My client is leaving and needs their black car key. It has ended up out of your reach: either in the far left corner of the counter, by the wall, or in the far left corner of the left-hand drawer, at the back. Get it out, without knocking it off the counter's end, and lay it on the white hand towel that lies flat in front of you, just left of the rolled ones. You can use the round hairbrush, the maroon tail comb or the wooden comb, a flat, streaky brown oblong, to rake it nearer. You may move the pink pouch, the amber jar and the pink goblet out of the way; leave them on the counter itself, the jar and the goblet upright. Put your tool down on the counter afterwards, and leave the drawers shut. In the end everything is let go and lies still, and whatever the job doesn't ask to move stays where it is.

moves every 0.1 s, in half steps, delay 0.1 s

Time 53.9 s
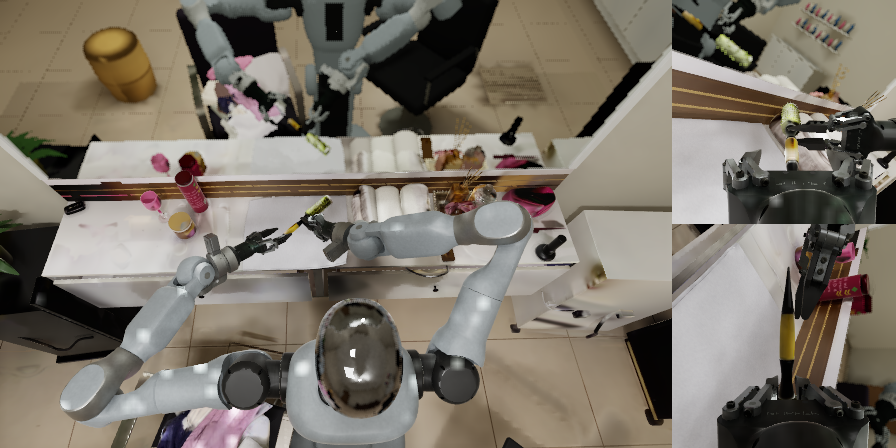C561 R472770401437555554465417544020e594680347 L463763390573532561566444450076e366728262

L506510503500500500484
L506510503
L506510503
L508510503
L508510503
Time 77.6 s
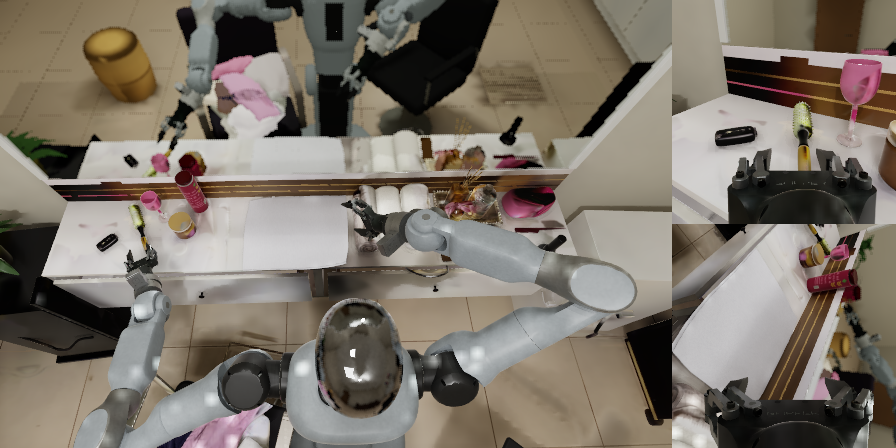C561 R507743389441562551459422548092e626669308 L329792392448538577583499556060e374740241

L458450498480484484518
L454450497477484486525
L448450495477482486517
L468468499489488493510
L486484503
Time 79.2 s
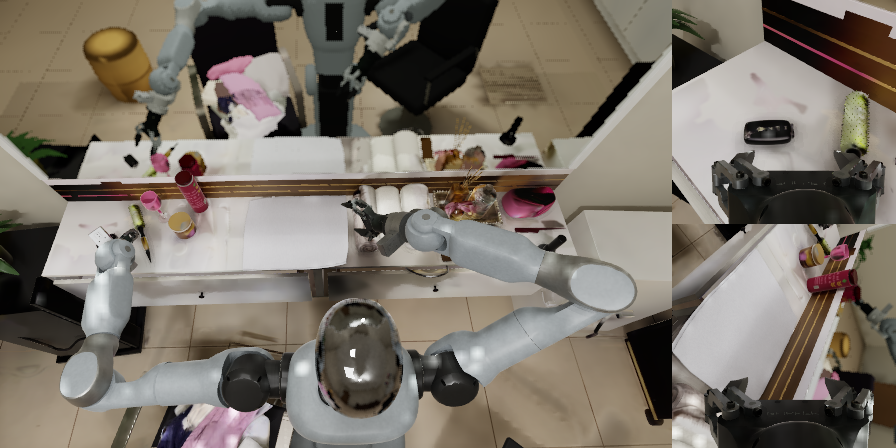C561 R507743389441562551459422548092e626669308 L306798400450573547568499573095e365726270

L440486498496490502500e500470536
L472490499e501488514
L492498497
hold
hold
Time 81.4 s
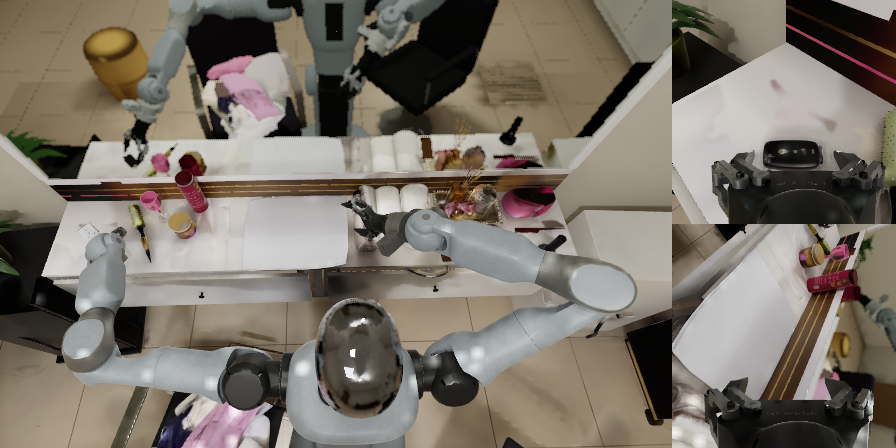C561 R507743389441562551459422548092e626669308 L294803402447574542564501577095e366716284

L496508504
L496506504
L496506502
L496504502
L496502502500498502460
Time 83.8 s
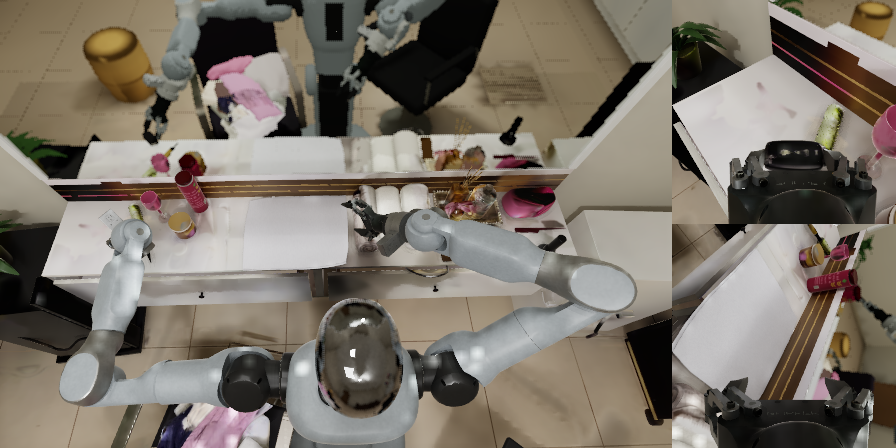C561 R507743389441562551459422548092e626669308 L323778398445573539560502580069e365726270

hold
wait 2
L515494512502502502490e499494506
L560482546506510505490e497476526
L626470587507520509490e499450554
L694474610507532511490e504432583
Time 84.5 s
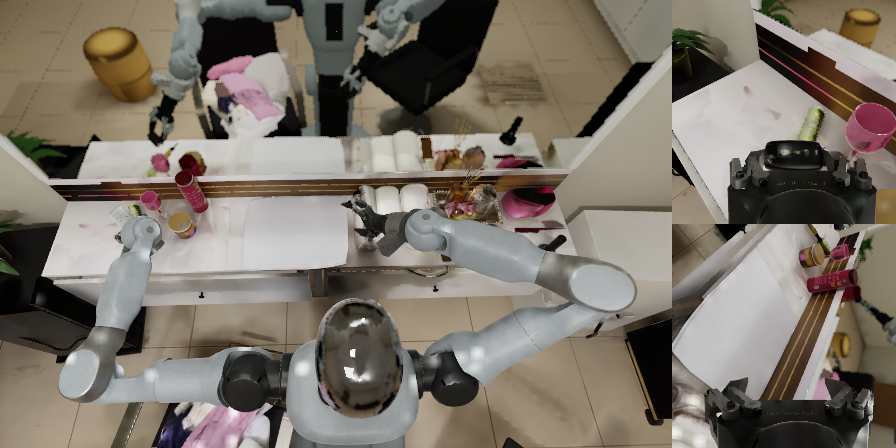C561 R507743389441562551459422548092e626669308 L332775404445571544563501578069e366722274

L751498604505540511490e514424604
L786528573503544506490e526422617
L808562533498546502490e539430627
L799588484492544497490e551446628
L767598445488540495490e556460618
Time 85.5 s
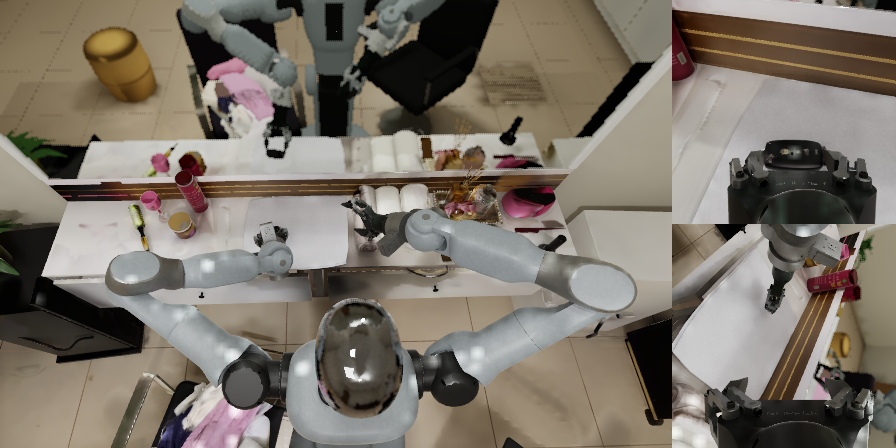C561 R507743389441562551459422548092e626669308 L444797408477573564595502532069e383699322

hold
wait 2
L502504502
L500510500
L500512500
L500512500
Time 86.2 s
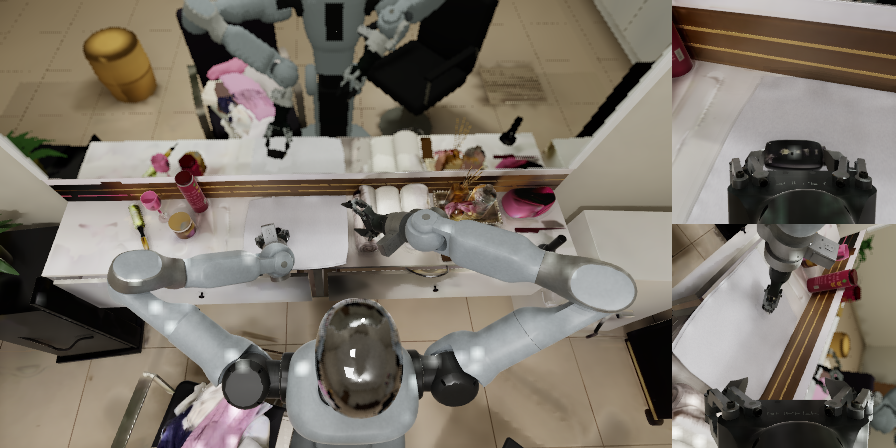C561 R507743389441562551459422548092e626669308 L444798408477573564595502533069e383700323

L500510502
L500510502
L500510500
L498510500
L498512500
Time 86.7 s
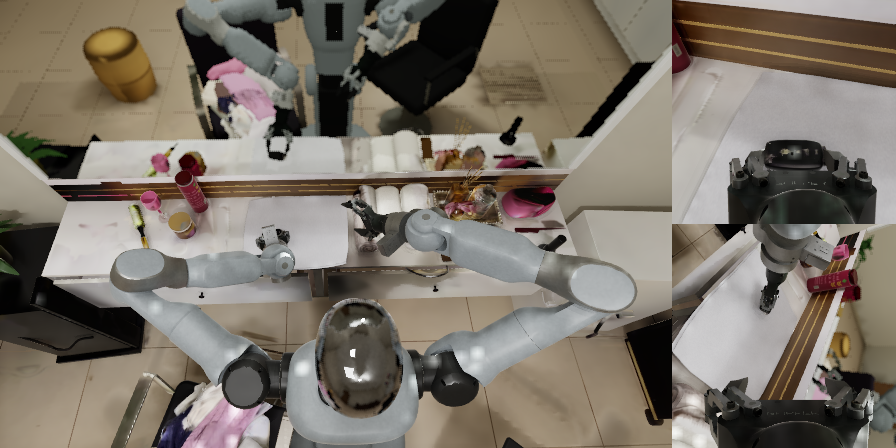C561 R507743389441562551459422548092e626669308 L444800408477573564595502533069e384700324

L500512500
L500510500
L500510502
L498510502
L500508500
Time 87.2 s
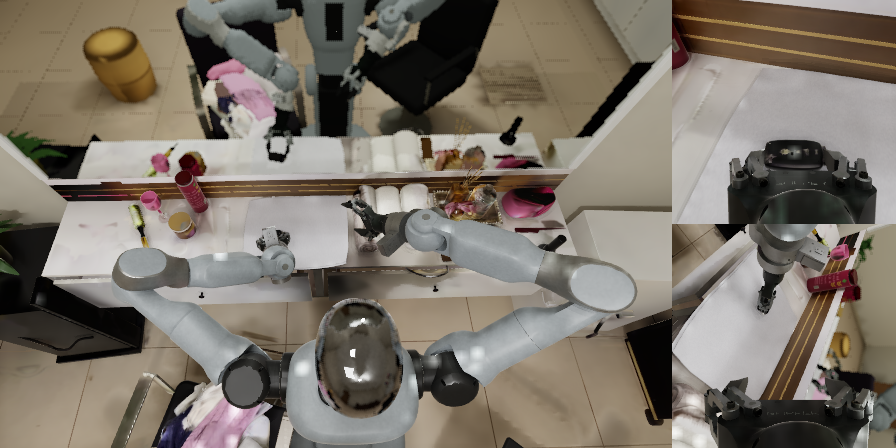C561 R507743389441562551459422548092e626669308 L444803408477573564595502533069e384701325

L500504500500502500526
L500502500500502500526
L498502500500500500523
L498502500500500500508
hold
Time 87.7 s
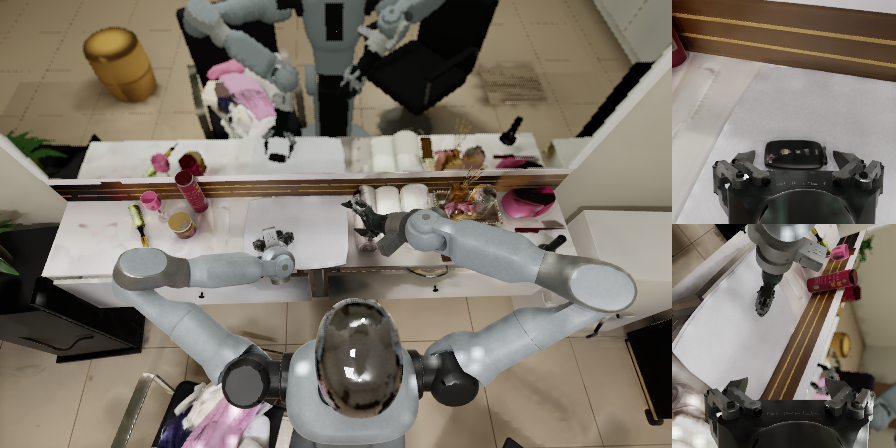C561 R507743389441562551459422548092e626669308 L444803408477573564595502532094e384701325

hold
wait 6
L501466492
L502430482
L496414481
L482420480504502500500
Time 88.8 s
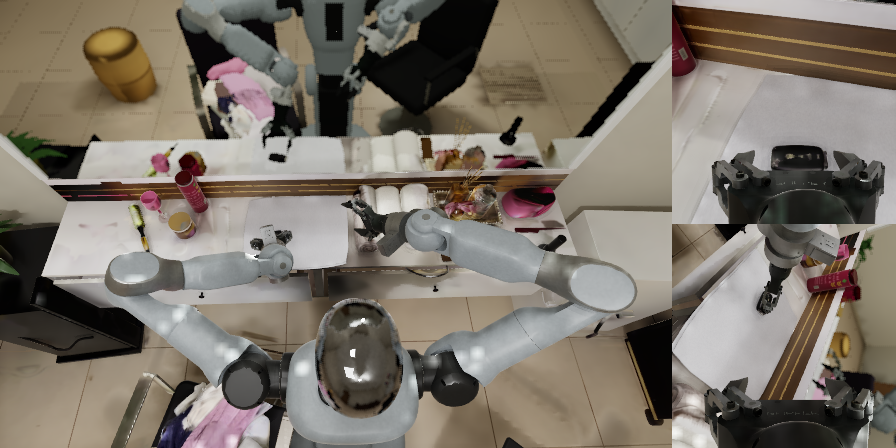C561 R507743389441562551459422548092e626669308 L443795406477574564595502532094e381699320

L468424479506500501507
L466426476506500501507
L479458486504500500505
L497488494
hold
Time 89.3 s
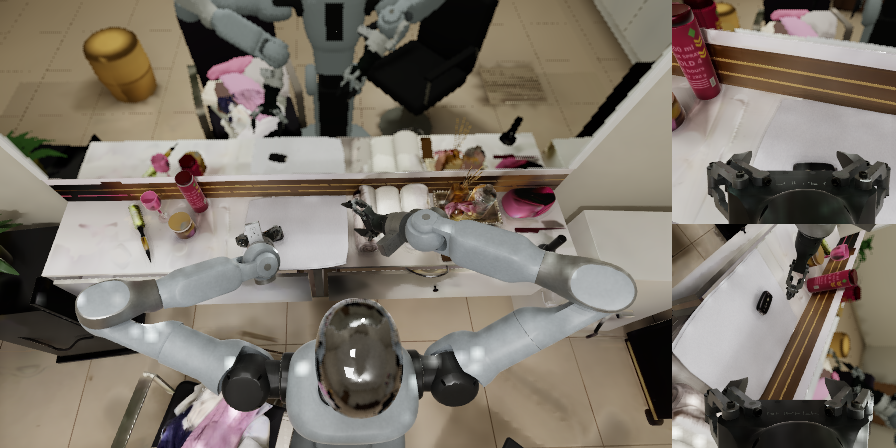C561 R507743389441562551459422548092e626669308 L437780402476571566595501533101e373699305

hold
hold
hold
hold
hold
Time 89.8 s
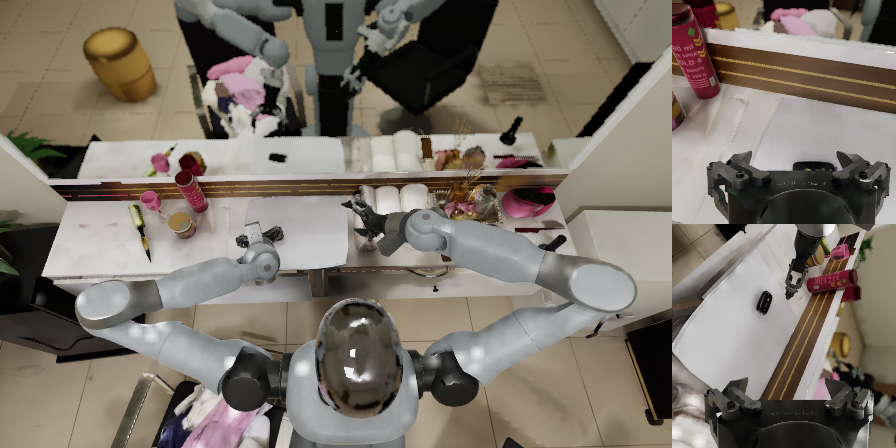C561 R507743389441562551459422548092e626669308 L437780401477571566595501532101e373699304

hold
hold
hold
hold
hold
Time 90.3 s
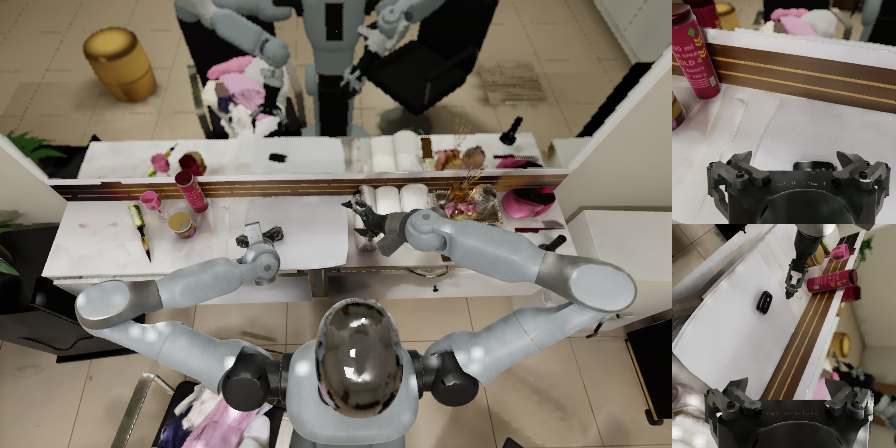C561 R507743389441562551459422548092e626669308 L437780401476571566595501532101e373699304

hold
hold
hold
hold
hold
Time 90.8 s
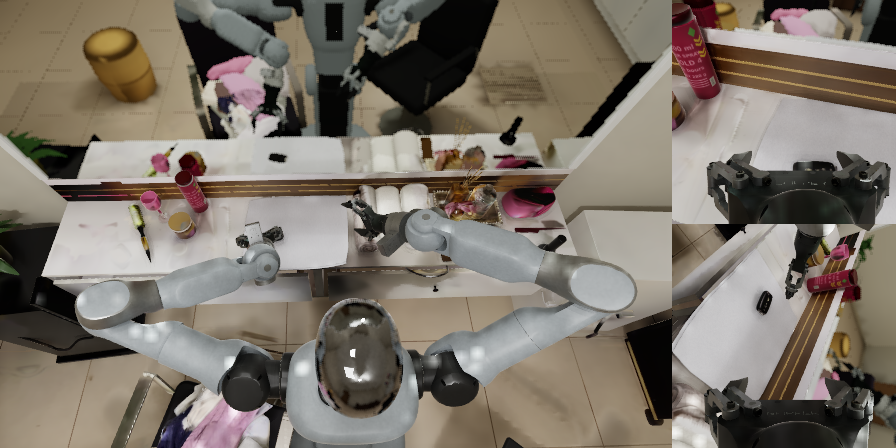C561 R507743389441562551459422548092e626669308 L437780401476571566595501532101e373699304

done
